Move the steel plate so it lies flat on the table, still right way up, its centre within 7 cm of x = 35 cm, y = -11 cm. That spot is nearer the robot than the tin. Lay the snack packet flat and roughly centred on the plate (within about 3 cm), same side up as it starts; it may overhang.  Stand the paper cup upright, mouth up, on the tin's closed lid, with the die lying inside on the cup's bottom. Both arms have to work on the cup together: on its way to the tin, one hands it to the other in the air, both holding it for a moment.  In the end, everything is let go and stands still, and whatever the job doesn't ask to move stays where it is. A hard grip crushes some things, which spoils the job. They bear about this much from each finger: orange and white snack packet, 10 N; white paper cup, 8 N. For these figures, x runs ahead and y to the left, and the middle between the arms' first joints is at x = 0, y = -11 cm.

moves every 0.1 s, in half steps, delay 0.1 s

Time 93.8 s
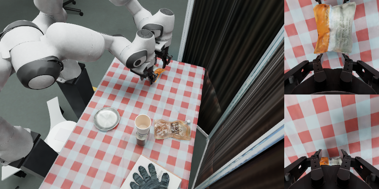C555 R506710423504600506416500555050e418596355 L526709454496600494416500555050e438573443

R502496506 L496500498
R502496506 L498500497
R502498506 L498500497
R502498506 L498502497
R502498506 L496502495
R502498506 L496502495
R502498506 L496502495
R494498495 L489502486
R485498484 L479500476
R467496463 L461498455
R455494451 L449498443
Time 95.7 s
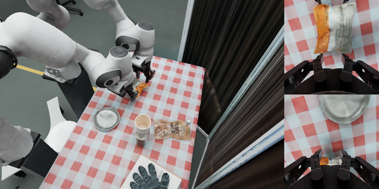C555 R477708390503600506416500555050e400571340 L497708421496600494416500555050e421563438

R440494435 L436498426
R440492435 L436498428
R440492435 L436498428
R440492435 L436496428
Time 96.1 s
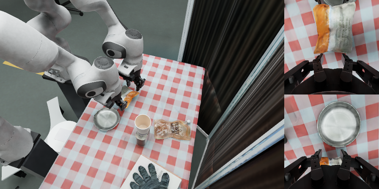C555 R464708375503600506416499555050e390564336 L484708406496600494416500555050e414560436

R440494435 L436496426
R440494435 L437496427
R442498436 L440502428
R444500440 L441504429
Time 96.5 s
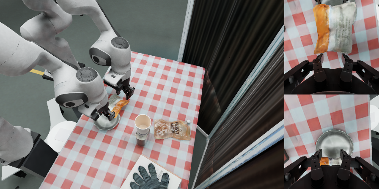C555 R451707360503600506416499555050e380560334 L471707391496600494416500555050e410559434

R459518456 L456522445
R473534471 L470538460
R492542489 L488548481
R500540493 L496542485
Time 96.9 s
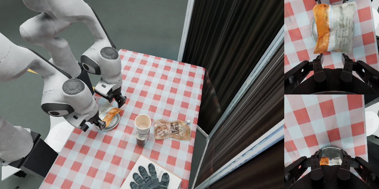C555 R444713353504600507416499555050e378559333 L463714384496600495416499555050e410560430

R506520501 L503520490
R505508504 L502510493
R502500499 L506502498
R497500492 L508502501
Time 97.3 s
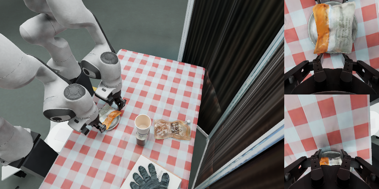C555 R444716353504600507416499555050e384561331 L464716384496600494416500555050e413562427

R497500492 L507502500
R494500495 L506502498
R493500498 L506500498
R493500498 L507500500
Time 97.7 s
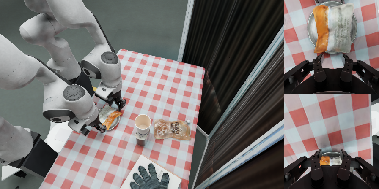C555 R445716352505600507416500555050e384561331 L464717384495600494417499555050e414562427

R493500498 L507500500
R493502498 L506500498
R496500498 L503502498
hold
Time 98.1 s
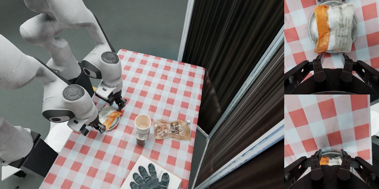C555 R444716352504600507416500555050e383561331 L464717384496600494416500555050e414562427

hold
hold
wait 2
R496496495 L505496506
R492492489 L508492511
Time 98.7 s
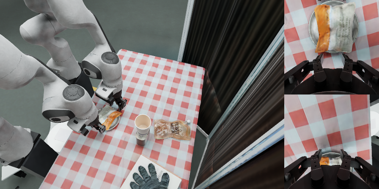C555 R444716352504600507416500555050e381560332 L465717384496600494416500555050e413562428

R489468486 L509466516
R489446486 L508442517
R492426489 L504422515
R491422492 L501422514
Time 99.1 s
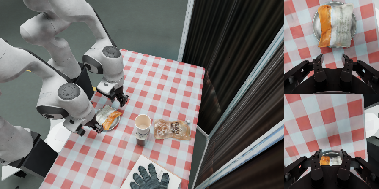C555 R442706349504600507416500555050e370557335 L467706386496600493416501555050e408559433

R494438495 L500440510
R495452496 L502452509
R498480497 L500478507
R499494498 L498494504
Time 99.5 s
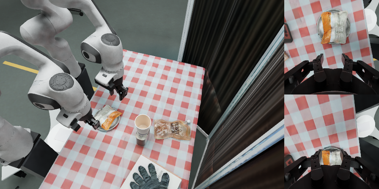C555 R441696348504600507416500555050e355555340 L467696388496600493416501555050e400556440

L498502504
L500502503
hold
hold
hold
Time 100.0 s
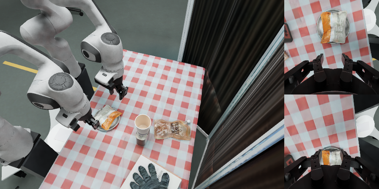C555 R441696348504600507416500555050e354555340 L467697388496600494416500555050e399556441

hold
hold
hold
hold
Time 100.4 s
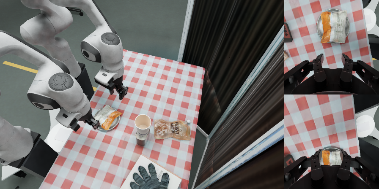C555 R441696348504600507416500555050e354555340 L467697388496600494416500555050e399556441

hold
hold
hold
hold
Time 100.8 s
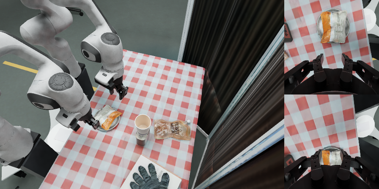C555 R441696348504600507416500555050e354555340 L467697388496600494416500555050e399556441

hold
hold
hold
hold
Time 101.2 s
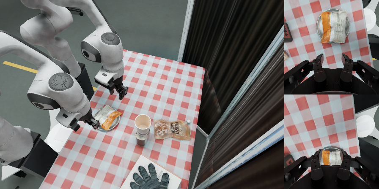C555 R441696348504600507416500555050e354555340 L467697388496600494416500555050e399556441

done
